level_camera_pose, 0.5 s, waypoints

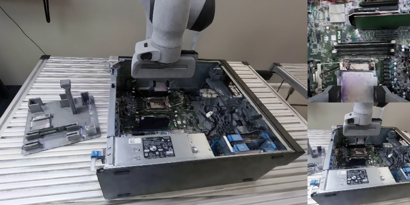R 64 341 449, 4 100 5, -99 4 -11, 38. Camera 477, 8 69 72, 99 -11 0
R516585362504600505401504489038

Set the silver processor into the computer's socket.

R516599365504600506401505486028
